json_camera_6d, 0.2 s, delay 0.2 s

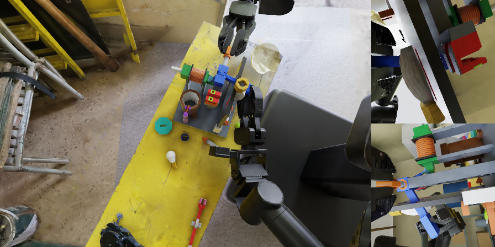R 128 -214 770, -34 89 -29, 93 29 -23, 10. L 189 -98 780, 1 -100 6, 37 -5 -93, 18. Camera 913, 0 -20 -98
{"right": {"position": [0.128, -0.214, 0.770], "rotation": [0.121, 0.346, 0.930, 0.931, 0.286, -0.227], "gripper": 0.010}, "left": {"position": [0.189, -0.098, 0.780], "rotation": [-0.929, -0.033, -0.369, 0.371, -0.052, -0.927], "gripper": 0.018}}

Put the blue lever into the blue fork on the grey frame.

{"right": {"position": [0.128, -0.214, 0.770], "rotation": [0.120, 0.346, 0.930, 0.931, 0.285, -0.226], "gripper": 0.000}, "left": {"position": [0.189, -0.098, 0.785], "rotation": [-0.928, -0.032, -0.370, 0.372, -0.057, -0.927], "gripper": 0.000}}
